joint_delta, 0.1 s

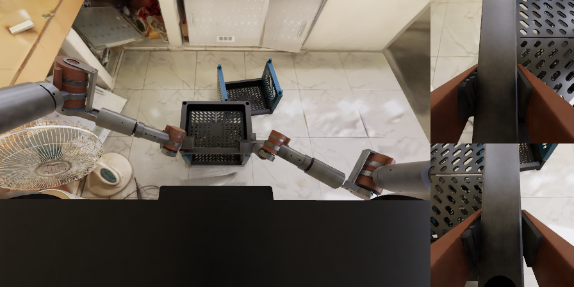R joints -82 79 44 -93 -13 73 63, 489 -173 294, 53 2 -85, 0 -100 -2, 32. L joints -144 -87 21 75 -23 -72 67, 507 174 294, 53 3 -84, 1 -100 -4, 30. Torso joints 199. Base. Head 0 68. Camera 154 -1 1112, 37 1 -93, 0 -100 0

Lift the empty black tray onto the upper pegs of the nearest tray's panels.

R503503498495498512498468 L500504502506504502494470 B500500500 E500499
